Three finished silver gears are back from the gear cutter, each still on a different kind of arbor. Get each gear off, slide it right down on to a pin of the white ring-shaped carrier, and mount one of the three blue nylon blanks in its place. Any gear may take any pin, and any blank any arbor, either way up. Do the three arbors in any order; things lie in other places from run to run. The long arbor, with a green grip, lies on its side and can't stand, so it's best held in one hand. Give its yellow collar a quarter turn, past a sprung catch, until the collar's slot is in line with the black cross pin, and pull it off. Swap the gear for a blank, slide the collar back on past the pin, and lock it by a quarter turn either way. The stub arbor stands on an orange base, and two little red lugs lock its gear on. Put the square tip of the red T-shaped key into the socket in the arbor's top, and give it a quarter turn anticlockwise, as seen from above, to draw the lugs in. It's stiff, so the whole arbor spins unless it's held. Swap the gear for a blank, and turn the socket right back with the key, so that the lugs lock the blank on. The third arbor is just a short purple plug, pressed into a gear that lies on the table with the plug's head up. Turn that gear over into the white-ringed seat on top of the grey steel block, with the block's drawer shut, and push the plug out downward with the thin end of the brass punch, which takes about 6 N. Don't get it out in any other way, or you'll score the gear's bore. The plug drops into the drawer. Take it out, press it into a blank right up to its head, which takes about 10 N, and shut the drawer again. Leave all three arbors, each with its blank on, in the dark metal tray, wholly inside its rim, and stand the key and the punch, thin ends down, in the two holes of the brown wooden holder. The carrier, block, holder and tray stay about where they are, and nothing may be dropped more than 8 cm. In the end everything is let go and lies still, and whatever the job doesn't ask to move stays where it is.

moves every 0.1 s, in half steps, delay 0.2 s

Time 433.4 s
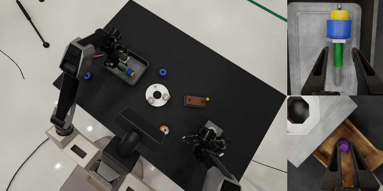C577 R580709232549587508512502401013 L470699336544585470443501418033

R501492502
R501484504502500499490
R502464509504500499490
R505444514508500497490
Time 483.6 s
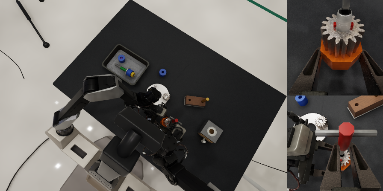C577 R532673259538555575584514448014 L527701257570544444442488419050

R499506498
R497510500
R496512501
R496512501
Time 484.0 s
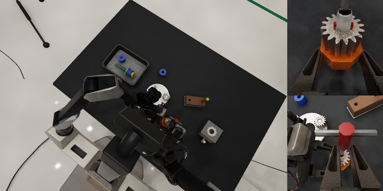C577 R532674259538555575584514447014 L527701257570544444442488419050

R496512501
R497508500
R498504501
hold
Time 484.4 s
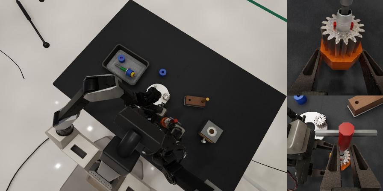C577 R532676259538555575584514447014 L527702257570544444443488419050

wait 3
R505502496503492500490
R510506493503484500490 L503500500500502500490
R510502493507470502490 L504498499497506500490
R509496498510460503490 L504496499497508500490
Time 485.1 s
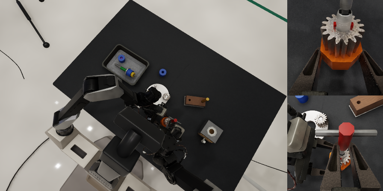C577 R532676259534554577586514451014 L527702257570544444443488419050

R508496497510454503490 L503496498499510498490
R506496495510454500490 L502496496499510498490
R506496498509454498490 L501498494496510498490
R506494501509454498490 L501500494496510501490
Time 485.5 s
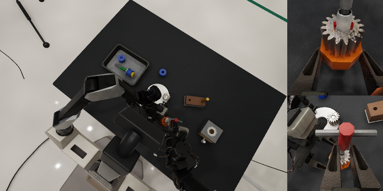C577 R532676260509549587596518480014 L528701258567544441439488422050

R507498502507454500490 L499502496496512501490
R505502504507454500490 L500500497497510500490
R506502505507454500490 L500502497497510500490
R505504506507454500490 L499504496498510501490
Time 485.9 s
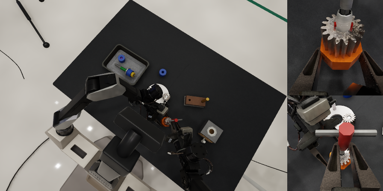C577 R532676259478543587597517516014 L528701258564543436434487426050

R506506508506454498490 L499504496497510502490
R504508509506454498490 L498504494497510502490
R505510506504452499490 L498504494496510501490
R504512505503452498490 L498504494496510501490
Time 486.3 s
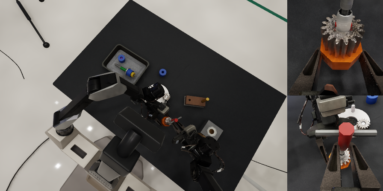C577 R532675259449538577586514549014 L528701258560542432430487430050

R502510506503452500490 L498504494497510502490
R498506507504450505490 L499504496497510502490
R497508502502460506490 L496504495495510504490
R494510499499468506490 L494506495495508504490
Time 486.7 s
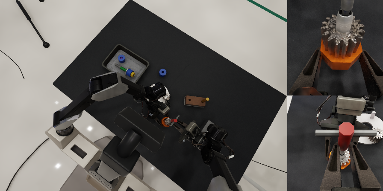C577 R531675259426535557563508577014 L528701257556541428425486435050

R496508501498482504490 L494506495496504505490
R497508502495494504490 L496504498
R498504501 L498502497
hold
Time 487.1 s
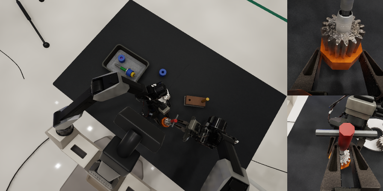C577 R531676259416533543548508587014 L527701257552541425423485438050

R496502501494526499490 L499500496498496501490
R496500501490552500490 L500500497500492500490
R495486494499540496490 L498494494
R500474493505526496490 L500486493
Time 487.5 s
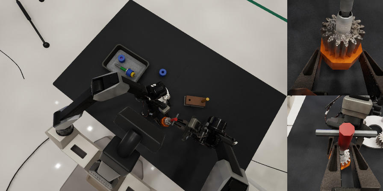C577 R531677260419534548555513582014 L527703258553542426425483436050

R502460493506508495490 L501488494
R505456496 L499496498
R504466502 L497504502
R501480502 L498506504
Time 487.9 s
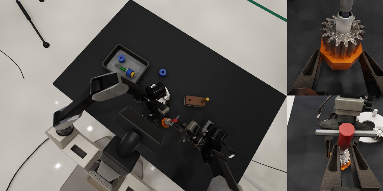C577 R531675258427536559566514574014 L527701256554540426424485436050

R500492500 L498504504
R502494499 L499504506
R500494500 L500502503
R500494500
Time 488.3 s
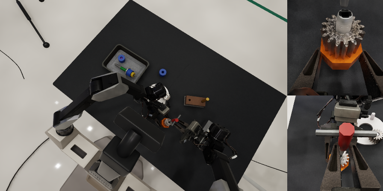C577 R532672259428536559567512574014 L527701256554540426425485436050

R500496500
hold
hold
hold
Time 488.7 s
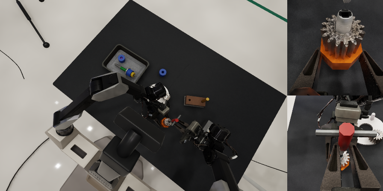C577 R532671259428536559567512574014 L527701256554541427425485436050

hold
R503496500 L493508483502490496490
R503490500 L485516466504480492490
R503490500 L479526441504464489490
R503494500 L484534428506450485490
R514500499500504500490 L491534447506450485490
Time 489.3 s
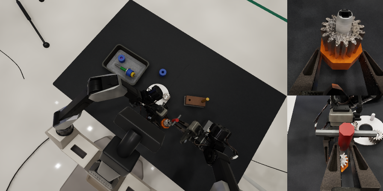C577 R532670259428536559566512574014 L527704254565541435433489427050

R524500499500508500490 L493540460507454490490
R556504498499516498490 L493548473504474495490
R582506496499524498490 L494546482500494497490
R601506495499530498490 L500530497
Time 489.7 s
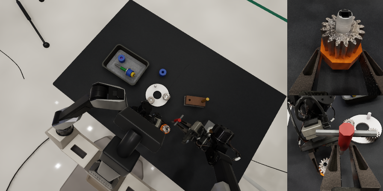C577 R536670259430536562569512571014 L527708247584537460457498410050

R605504494500530500490 L503514500
R582502496501522502490 L502506499
R560502500501516502490 L502506499
R528502501501508502490 L502506499
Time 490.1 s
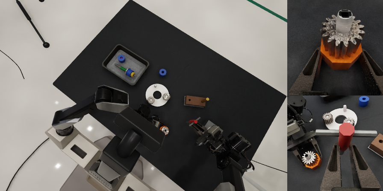C577 R554670257443536574581512557014 L526712246585536461459499409050

R513504500 L502506499
R503504500 L499506498
R500504500 L499506498
R500504500 L499506498
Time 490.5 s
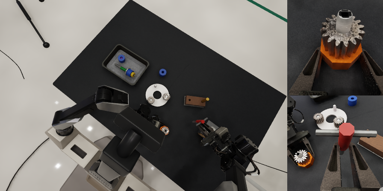C577 R559669258447535577584511553014 L527712246585535461459499409050

R500504500 L497506500
L497506500
L497504500
L499504498
L497504500
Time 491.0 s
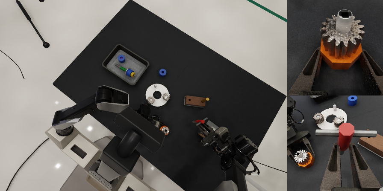C577 R559670258447535577584512553014 L527712246585535461459499409050

hold
L499502498500500500514
L500502500500500500514
L500500500500500500513
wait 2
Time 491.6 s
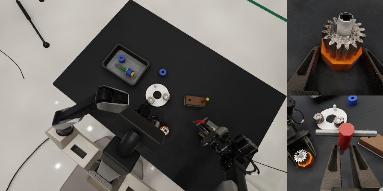C577 R559670258447535577584512553014 L527712246586535461459500409061

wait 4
L495486506
L490470513
L486466515501498502500
L488470514
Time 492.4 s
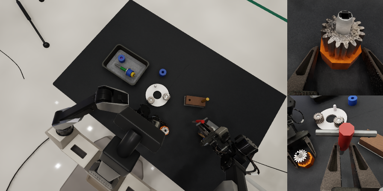C577 R559670258447535577584512553014 L526711246585536461459499409063

L468480507502500503496
L448484504503502508500
L434476504507504510500
L430464507509504508500
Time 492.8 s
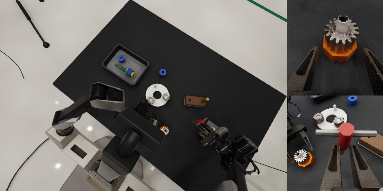C577 R559670258447535577584512553014 L521708248584538461459498409061

L453462507508502507500
L478464507506502505500
L495472504506502505500
L504474502506500505500
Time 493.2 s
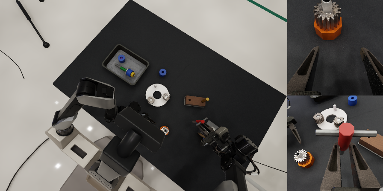C577 R559670258447535577584512553014 L510704248579547461457499410060

L522472499506502505500
L536468495508504507500
L571468492509504508500
L595470487508504511500
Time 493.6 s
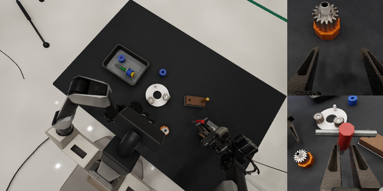C577 R559670258447535577584512553014 L511701248575554462455499411060

L585482487507502512500
L556506486507504517500
L526512488504504512500
L512508493
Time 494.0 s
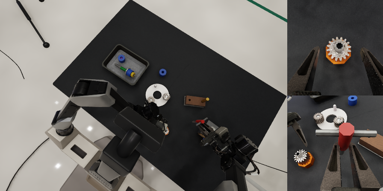C577 R559670258447535577584512553014 L525696247570562464454501411060

L503504498
L499504498
hold
hold
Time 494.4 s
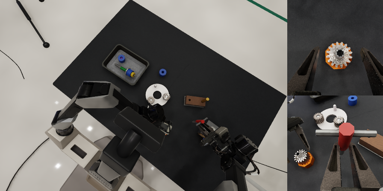C577 R559670258447535577584512553014 L527697246567565464453500412060

L496524501503502500500
L491546502
L493552500
L497550502501502502500
L503528500
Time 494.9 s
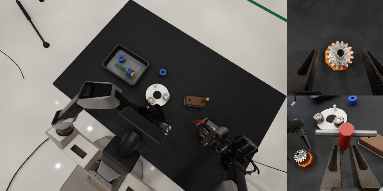C577 R559670258447535577584512553014 L527701246567564464452501412060

L501518502
L500508500500500500492
L500502503500500497492
L500502503499500498460
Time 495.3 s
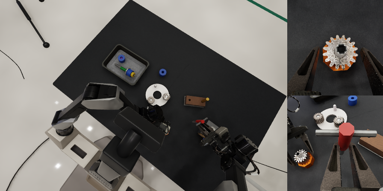C577 R559670258447535577584512553014 L527706246567565463451501413058

L500502503500500500460
L500500503500500500460
L498502501500500500460
L498500501500500500460
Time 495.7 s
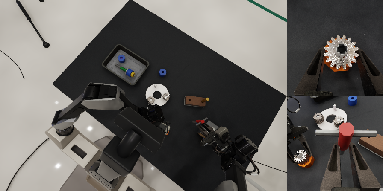C577 R559670258447535577584512553014 L527706246568564463451501413042

L501490502
L504482502500500497490
L504466499
L504452499499500496490
L509436498498498494490
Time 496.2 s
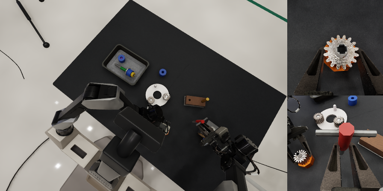C577 R559670258447535577584512553014 L527706246567564463451501413042

L512428499498498491490
L510426500500500493490
L507430500
L507448500498498494490
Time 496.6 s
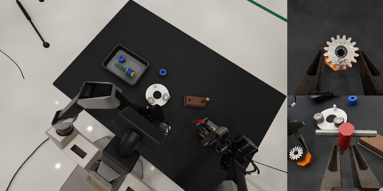C577 R559670258447535577584512553014 L526700246565566464451501413042

L509464498498498494490
L507478500
L509480498498500494490
L508480497498500494490
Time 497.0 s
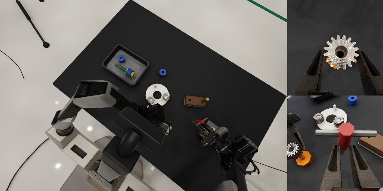C577 R559670258447535577584512553014 L526695246565567464451501413042

L508478497498500494490
L506482498
L506486501
L503494500
hold
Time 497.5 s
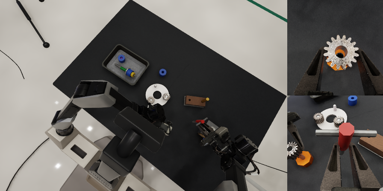C577 R559670258447535577584512553014 L527693246567565464451502413042

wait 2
L500494500
L500490500
L500492500
L500496503
L498502514
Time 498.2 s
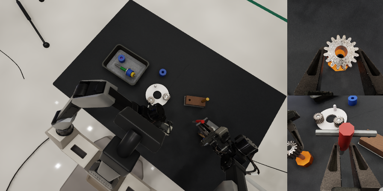C577 R559670258447535577584512553014 L527691246567564463451502413042

L496504525
L494506552501496502490
L492510576
L485514614
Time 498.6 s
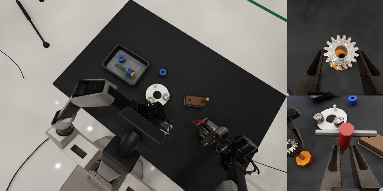C577 R559670258447535577584512553014 L527691248567564463451501413042

L481516639504496502490
L481516659506494501490
L479512657
L479516653503500500490
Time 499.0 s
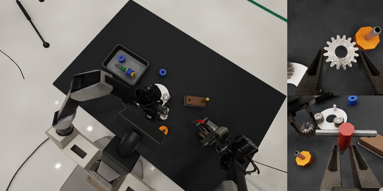C577 R559670258447535577584512553014 L524694268567565463451501413042

L477518651
L477524634501502504490
L476528615499504506490
L479528573496504505490
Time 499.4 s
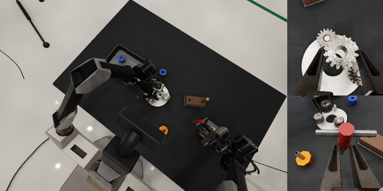C577 R559670258447535577584512553014 L520694297568564463450503414042

L482528543495502506490
L488524514495504506490
L493518508
L495516504
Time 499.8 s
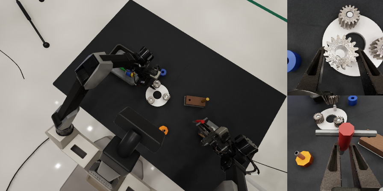C577 R559670258447535577584512553014 L517697310566564460448501415042

L494518502
L494520505
L492524506
L494520505
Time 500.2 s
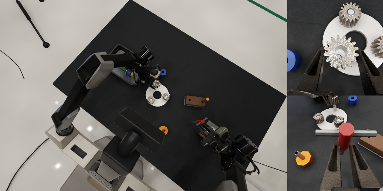C577 R559670258447535577584512553014 L517699310565564459447500415042

L494514502
L494510499
L494508502
L494508502
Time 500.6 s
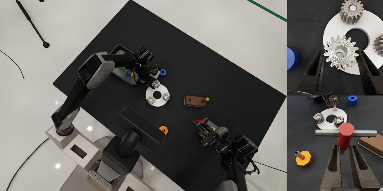C577 R559670258447535577584512553014 L517700311565564459447500415042

L496508501
L496508501
L497506500
L497504500
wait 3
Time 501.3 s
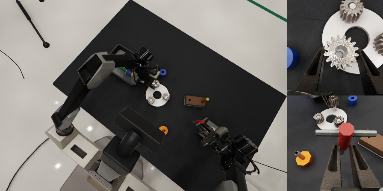C577 R559670258447535577584512553014 L516701311564565459447499415042

hold
L500504500
L497510500500500497490
L498512501
L498508501
L501504502
L503504500
L503508500
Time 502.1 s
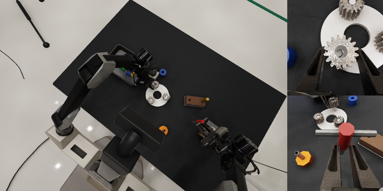C577 R559670258447535577584512553014 L516703311565564459447499415042

L501514502
L501512502
L500508500
hold
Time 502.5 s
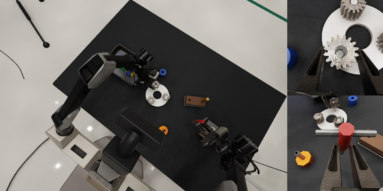C577 R559670258447535577584512553014 L516704311565564459447500415042

hold
hold
L500510500
L499520498
L499526498
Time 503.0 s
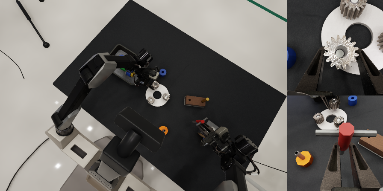C577 R559670258447535577584512553014 L516705311565564459447500415042

L500528500
L500522500
L501518502
L503508500
